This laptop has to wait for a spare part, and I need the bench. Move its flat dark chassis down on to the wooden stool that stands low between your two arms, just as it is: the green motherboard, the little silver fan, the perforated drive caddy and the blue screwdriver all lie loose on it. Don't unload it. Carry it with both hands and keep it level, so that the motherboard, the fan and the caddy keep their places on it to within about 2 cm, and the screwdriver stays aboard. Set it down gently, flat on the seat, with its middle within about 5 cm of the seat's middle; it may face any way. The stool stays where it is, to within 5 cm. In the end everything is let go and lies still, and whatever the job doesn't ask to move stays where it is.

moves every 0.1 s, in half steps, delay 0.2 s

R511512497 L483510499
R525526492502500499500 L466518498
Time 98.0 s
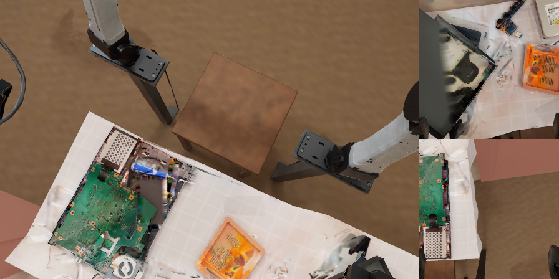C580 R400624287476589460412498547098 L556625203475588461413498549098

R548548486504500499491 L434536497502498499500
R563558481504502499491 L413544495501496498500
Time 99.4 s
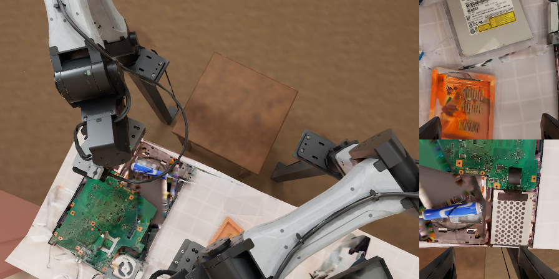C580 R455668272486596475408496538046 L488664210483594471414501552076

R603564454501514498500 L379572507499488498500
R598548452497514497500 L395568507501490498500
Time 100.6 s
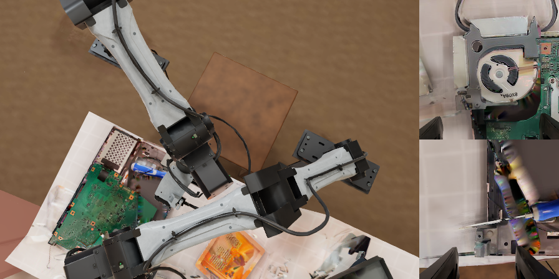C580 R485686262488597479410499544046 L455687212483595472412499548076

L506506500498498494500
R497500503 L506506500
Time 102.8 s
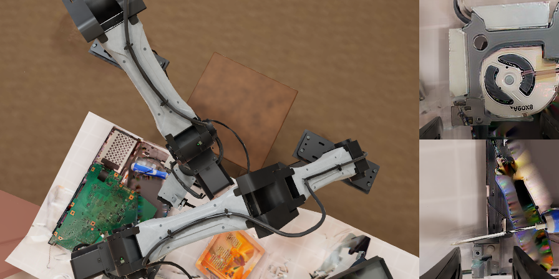C580 R485693261486597479411497545042 L456694211486594469412503547076

R491512497 L506512507506504500500
R493510496 L506510507506504500500
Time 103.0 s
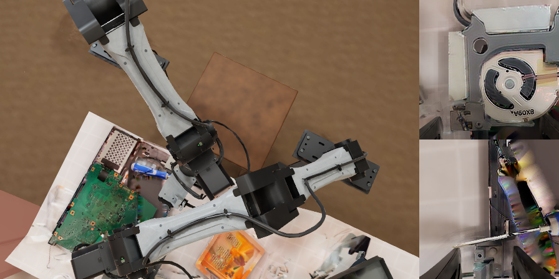C580 R485694261486597479411496545042 L456695211486594468411503546076

R494508500 L506510507506504500500
R496508499 L507510508506504500500
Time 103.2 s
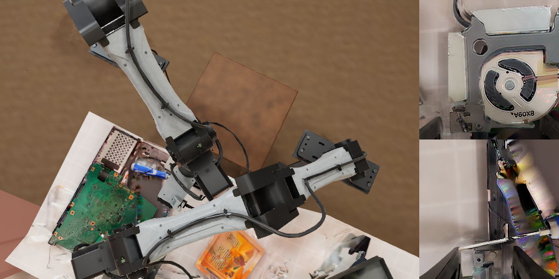C580 R485694260486597479411496545042 L456695211486594468411503546076

R496506499 L505510509506504498500
R496508499 L505508509506504498500
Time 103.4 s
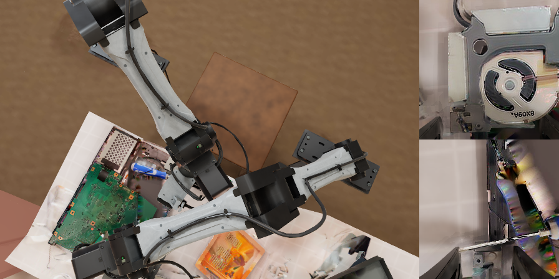C580 R485694260485597479411496545042 L456695211485594468411502546076

R496506501 L505508509505504496500
R495508504 L505508509505502496500
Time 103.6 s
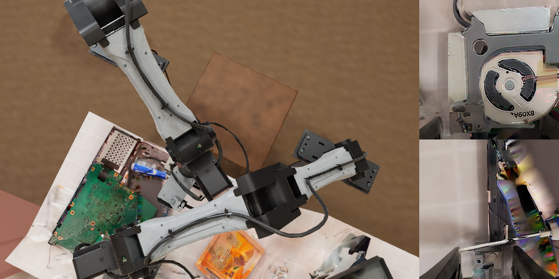C580 R485694260486597479411497545042 L456695211485594468412502547076

R497506503 L504508507
L506506505
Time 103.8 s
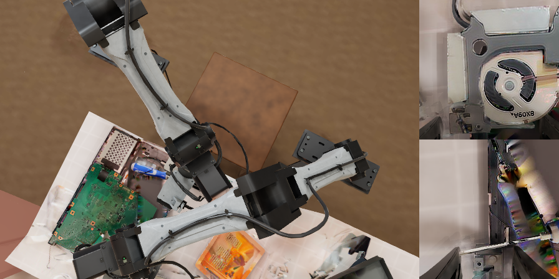C580 R484695260486597479411496544042 L456695211485594469412501547076

L506506505
L506506505
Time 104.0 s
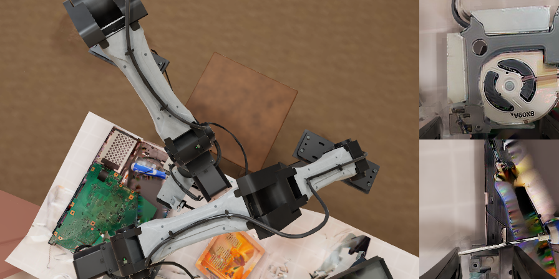C580 R484695260485597479410496544042 L456695211484594469412501547076

L505506503
L506506505
L503506503
L503506503
L503504503
L503504503
L505506503
L503504503
L502504501
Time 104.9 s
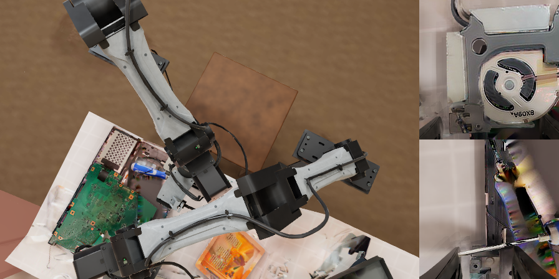C580 R484695260485597479410496544042 L456695211485594470412501547076

L502504501
L502504501
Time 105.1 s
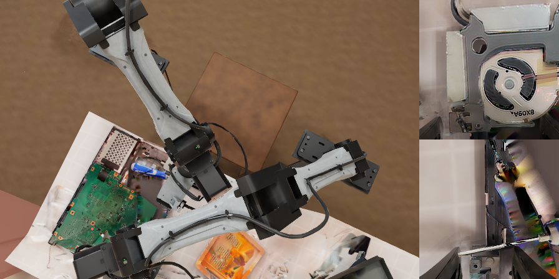C580 R484695260485597479410496544042 L456695211485594470412501547076

L502504499
L502504499
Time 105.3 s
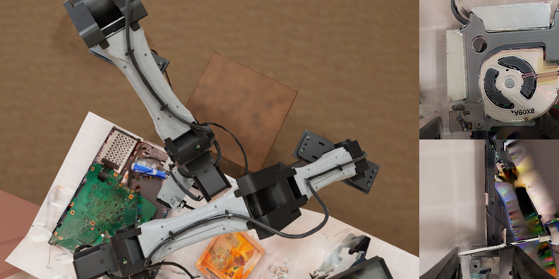C580 R484695260485597479410496544042 L456695211485594470412501547076

L502504499
L502504499
L502504499
L502504499
R501498502500500500513 L502504499
R501496502500500500513 L502504499
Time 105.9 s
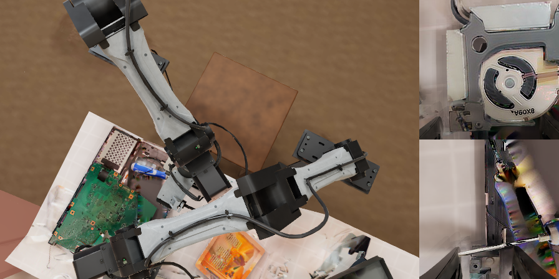C580 R484695260485597479410496544042 L456695211485594470412501547076

R501496502500500500540 L502504499
R500496500500500500540 L502504499
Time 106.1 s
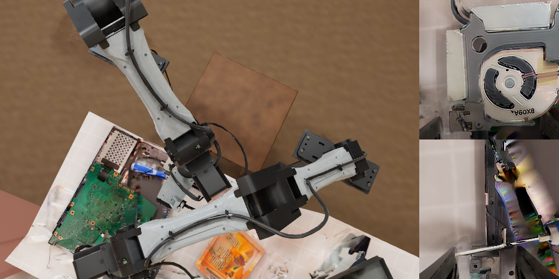C580 R484695260485597479410496544054 L456695211485594470412501547076

R502496499500500500529 L502504501
R502496499500500500509 L500504500
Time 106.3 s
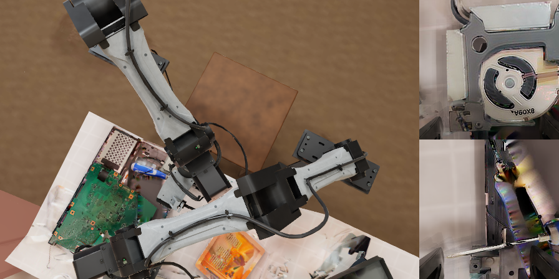C580 R484695260485597479410496544089 L456695211485594470412501547076

R502496499 L501504502
R502496499
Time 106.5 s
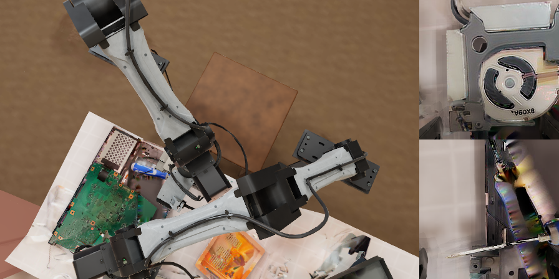C580 R484695260485597479410496544097 L456695211485594470412501547076

R501496498
R501496498 L501504502
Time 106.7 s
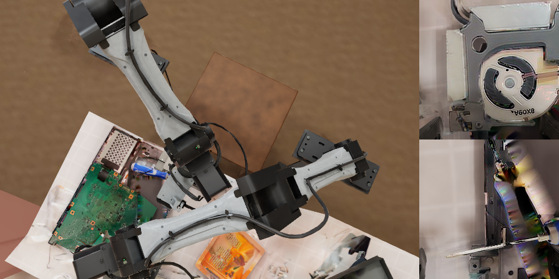C580 R484695260485597479410496544097 L456695211485594470412501547076

R498498494
R496500493
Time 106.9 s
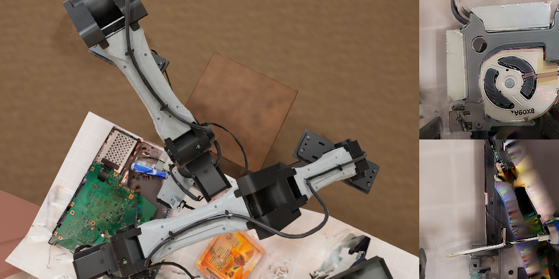C580 R484695260485597479410496544097 L456695211485594470412501547076

R495500489 L501504502
R492502488
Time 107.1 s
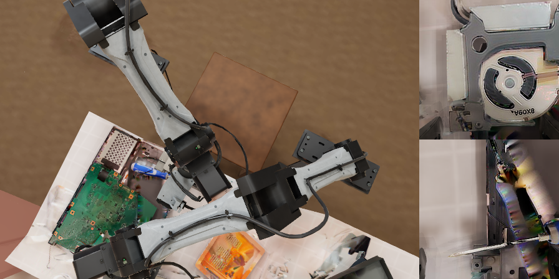C580 R484694260486597479410496544097 L456695211485594470412501547076

R495502491
R495504497
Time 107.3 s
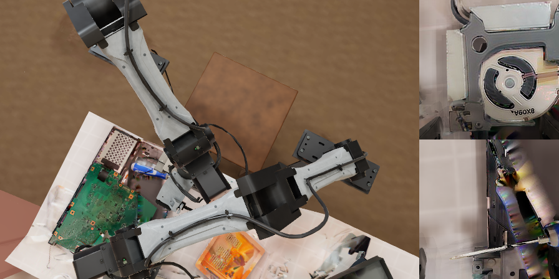C580 R484694258486597478411497545097 L456695211485594470412501547076

R499504504
R503506510
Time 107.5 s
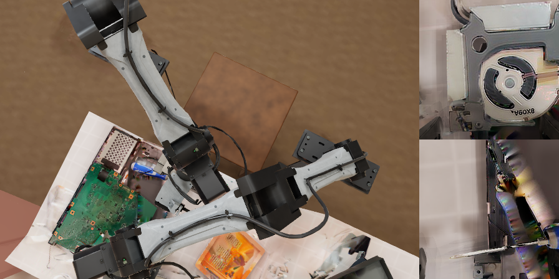C580 R483694258485597478411497545097 L456695211485594470412501547076

R503506511
R502506512500498500460
R502508512500498500460
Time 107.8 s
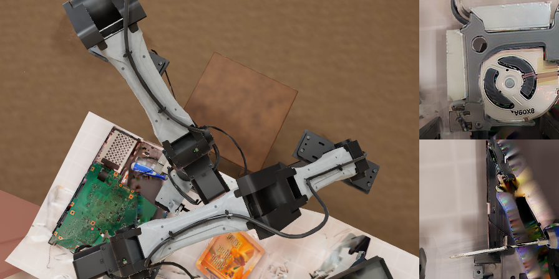C580 R483694258485597478411497545097 L456695211485594470412501547076

R502508512500498500462
R501504510500498500482
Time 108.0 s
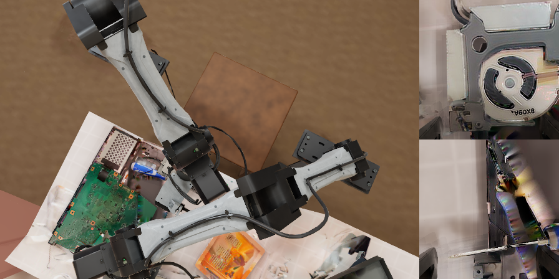C580 R483695259485597479411496545059 L456695211485594470412501547076

R502502508500498500490
R502502508
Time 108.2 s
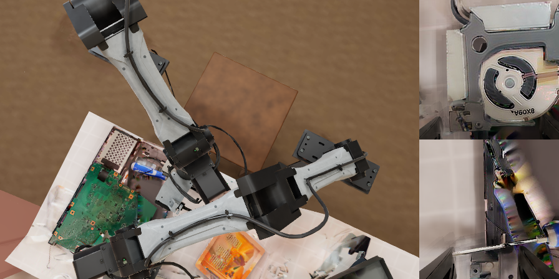C580 R483695259485597479411496545042 L456695211485594470412501547076

R502500506
hold
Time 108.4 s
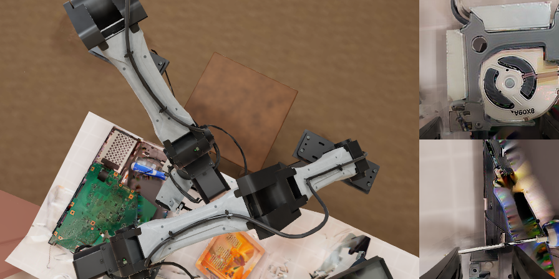C580 R483695260485597480411495544041 L456695211485594470412501547076

hold
hold
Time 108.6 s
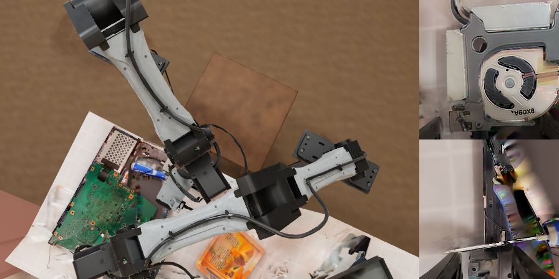C580 R483695260485597479410495544041 L456695211485594470412501547076

hold
hold
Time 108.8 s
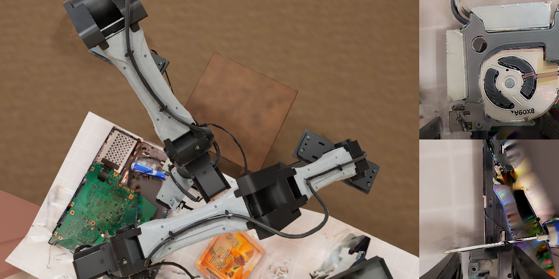C580 R483695260485597479410496544041 L456695211485594470412501547076

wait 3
R500498500500500500480 L501504502500500500483
R500500500500500500480 L501504502500500500483
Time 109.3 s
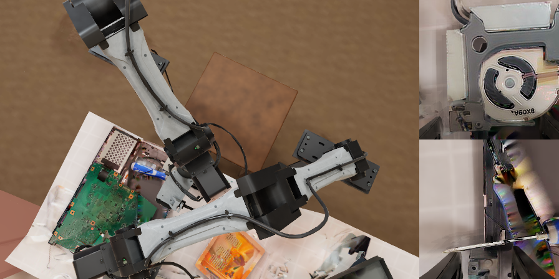C580 R484695260485597479410496544041 L456695211485594470412501547076

R500500500500500500489 L506504498499500498490
L509500495
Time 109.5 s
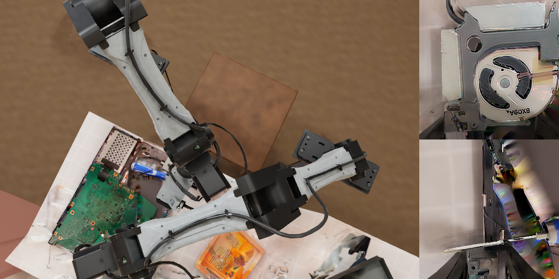C580 R484695260485597479410496544023 L455695212484594470412500547061

L507500496
L507500496
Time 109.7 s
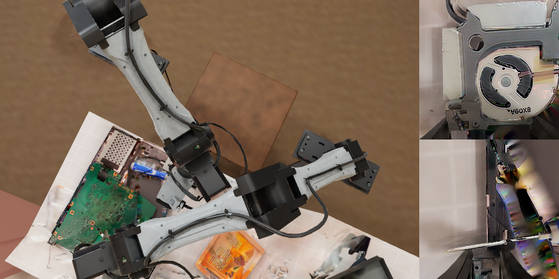C580 R484695260485597479410496544023 L455695212484594470412500547060

R500500500500500500478 L507500496499502498460
R500500500500500500478 L507500496499502498460
R500500500500500500478 L505500496499502498460
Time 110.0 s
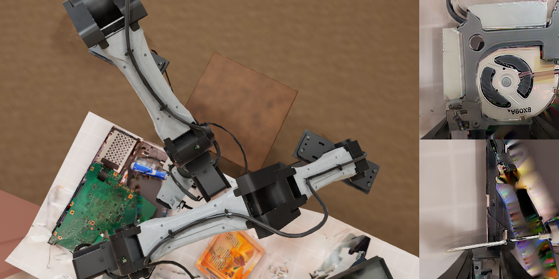C580 R484695260485597479410496544023 L456695212484594470412500547059

L505500496499502498460
L505500496499502498460
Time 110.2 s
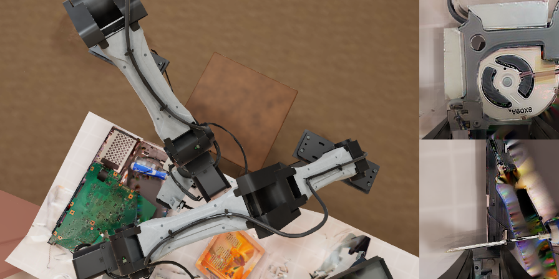C580 R484695260485597479410496544023 L456695212484594470412500547059

R500494500 L505492496
R500486500 L506486498
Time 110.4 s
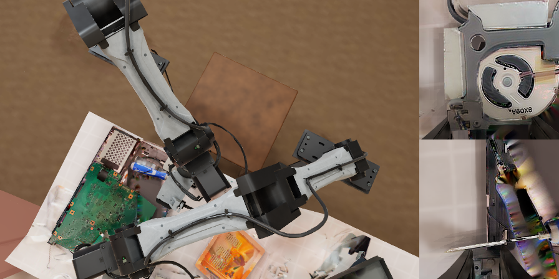C580 R484695260485597479410496544022 L456695212484594470412500547059

R504474505 L509474503502502499490
R508464512501500502490 L514464511
R513450521 L518450520
R517438530 L523436527
R517434528 L523430527
R515436521 L517426520497504505490
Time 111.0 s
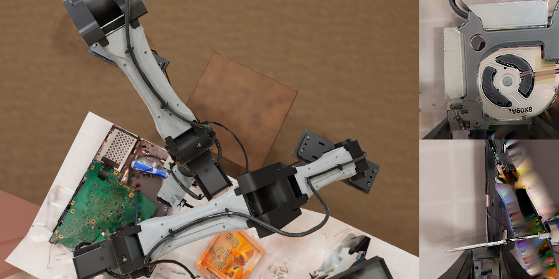C580 R485693263485597481411495545022 L457695214486595472411501546059

R506448507 L507430508494504508490
R499456496493500504490 L497432497493504511490
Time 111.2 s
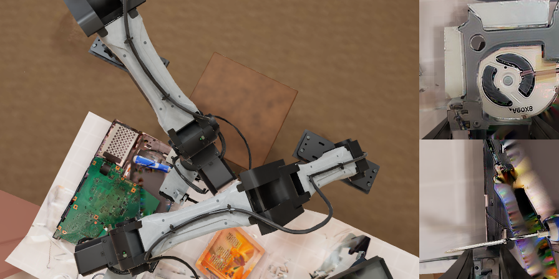C580 R487691266486597482411495545022 L460694217489596474411502546059

R493462490492500507490 L491434490491506511490
R492464488492500507490 L488434489491506511490
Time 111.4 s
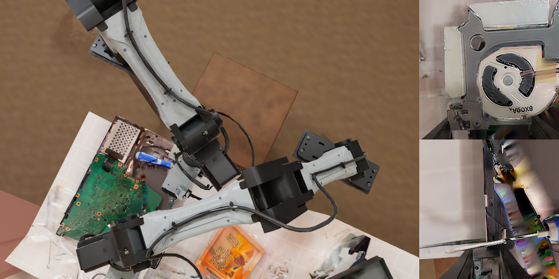C580 R488690267487598483411496544022 L461694218490596475411502545059

R492464486492500507490 L488434489491506511490
R492464486492500507490 L488434489489506512490
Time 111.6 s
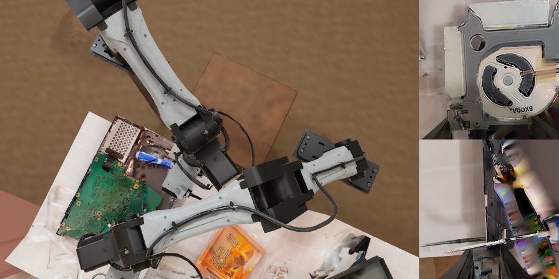C580 R488690267487598483411496545022 L461694218490596475411502545059

R492468486492500507490 L488436487489506514490
R487474483490498507490 L483438484489506514490
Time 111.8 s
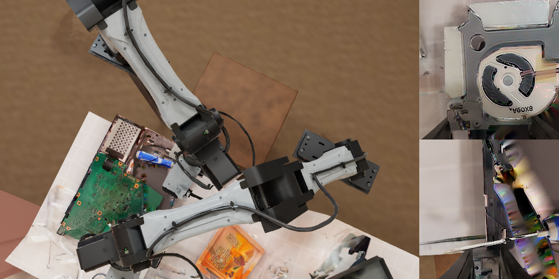C580 R489688267487598484411496545022 L462693219491597476411503545058

R485482484490498507490 L478446484490504516490
R481492485492498509490 L475458487492506515490
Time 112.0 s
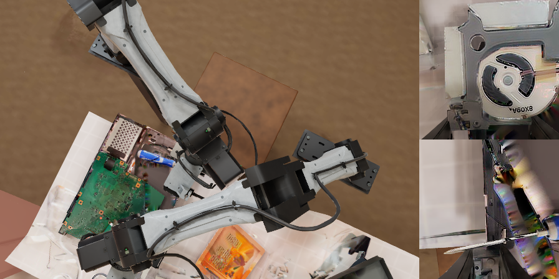C580 R490686267488598483411497545022 L463691219492596475411504545058

R480498489495500510490 L474466491494506514490
R485502492496500507490 L477476494497506511490
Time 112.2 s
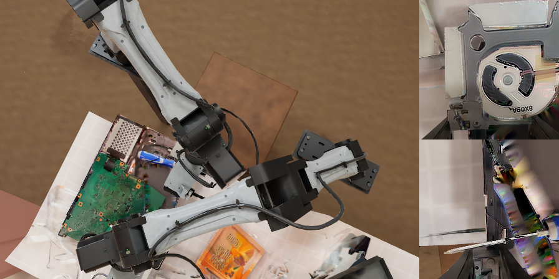C580 R489685267488597481410497544022 L463689218491596473411504545058

R488504495 L482484497498506509490
R493504498 L486492502502506506490
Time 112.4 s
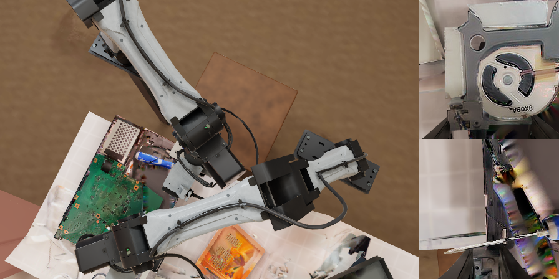C580 R488685266485597479410496544022 L461687217488595471411502545058

R498506501 L492496502
R501506502 L495498504
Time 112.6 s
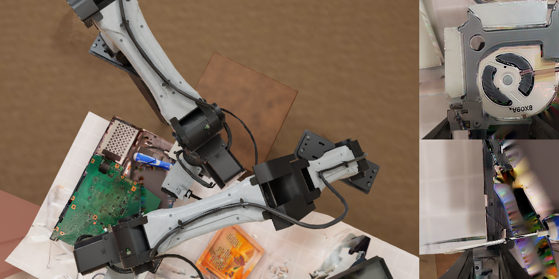C580 R487684265484596479411495545022 L460686217486594470411502546058

R501506504 L497498503
R501506504 L499498504
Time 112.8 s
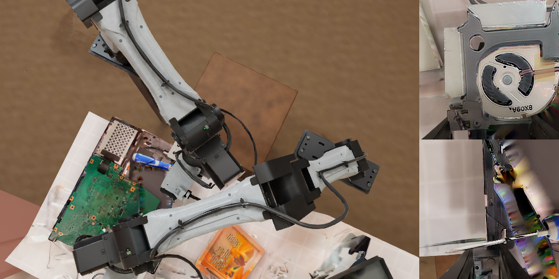C580 R487684265484596479411495545022 L460686216486594470411501546058

R503506503 L499498504
R504506505 L499500504
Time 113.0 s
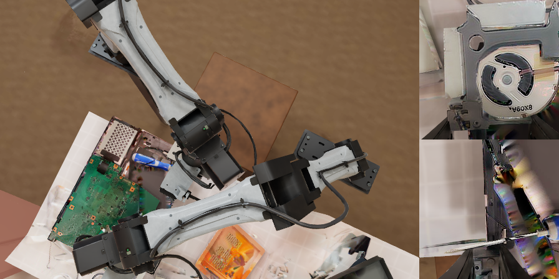C580 R487684265484596478411495545022 L460686216485594470412501547058

R504506505 L501500504
R504506505 L501500504
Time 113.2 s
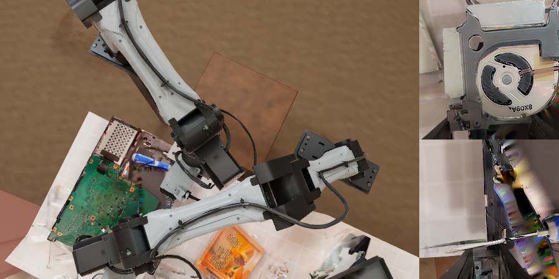C580 R487684265484596478411495545022 L460686216485594470412501548058

R504506505 L502500506
R504504505 L501500504
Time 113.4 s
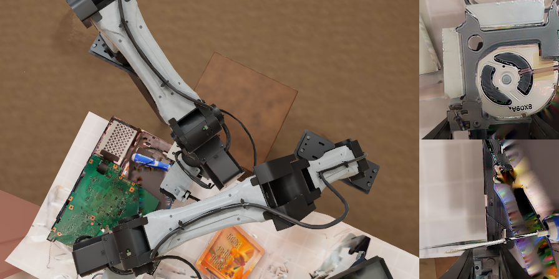C580 R487684265484596478411495545022 L460686216485594471412501548058

R506504505 L501500504
R505504503
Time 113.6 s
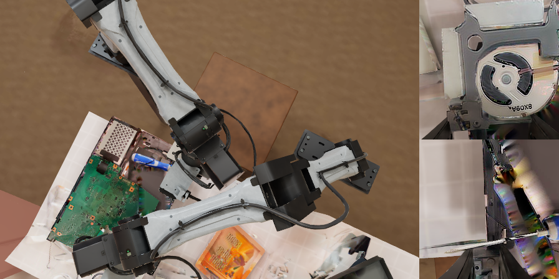C580 R487685265484596478411495545022 L460686216485594471412501548058

R515504514 L508498514
R523502527 L518498526
R542500550 L542496548
R558498566 L556492567
R573496589504502499490 L571490589499496502490
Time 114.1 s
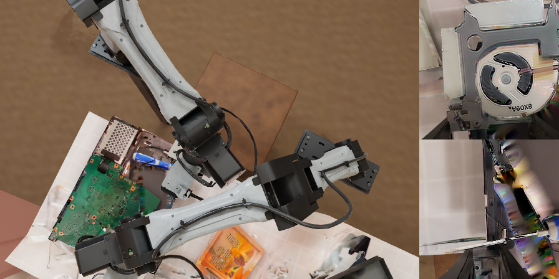C580 R489685267484596478410495543022 L463686218486595472412501547058

R581496601 L577488602497496503490
R585498608505502503490 L583490609495494506490
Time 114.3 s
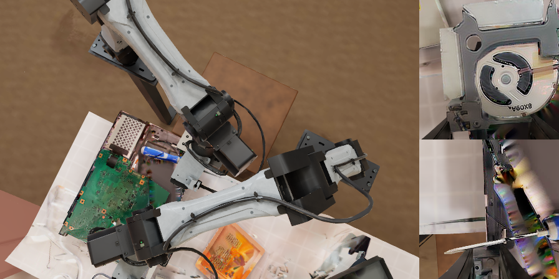C580 R496684273486596477409497542022 L470685224487595473412502547058

R587496609505502503490 L585488608493494506490
R587498607505502503490 L588492605493492506490
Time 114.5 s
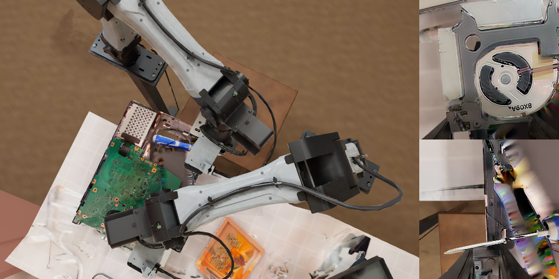C580 R503683282486596477409497541022 L478684232488596473412502547058

R588504603506502505490 L588494603494490508490
R586510604506502505490 L585498602494490508490
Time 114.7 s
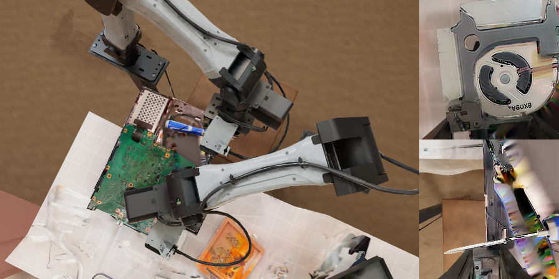C580 R511681291488596476408498539022 L487683241489595472411503546058

R584510606504500507490 L585498602496488507490
R579512610504500507490 L584498604496486507490
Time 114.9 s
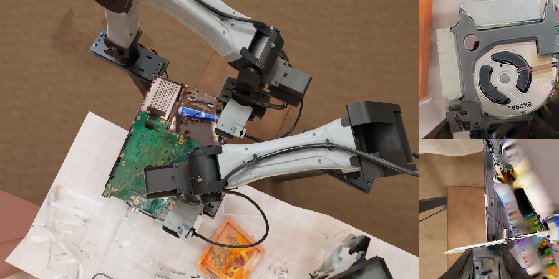C580 R519681299489596476407498538022 L495682249489595472411503545058

R578512614504498507490 L584498606496484507490
R575514617504496507490 L583502609497482509490
